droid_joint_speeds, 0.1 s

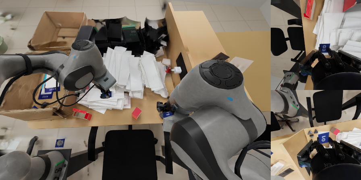R joints 9 -46 35 -151 23 109 36, 228 -197 287, 1 -3 -100, 16 99 -3, 45. L joints 33 7 -74 -132 -1 130 48, 369 113 178, -12 -4 -99, 99 3 -12, 35. Camera 124 -26 793, 40 -4 -92, -4 -100 3

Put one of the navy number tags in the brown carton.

[-0.03, 0.35, 0.33, 0.15, 0.01, 0.27, 0.22, 0.94, -0.30, -0.58, 0.56, -0.20, -0.63, -0.14, 0.61, 1.00]
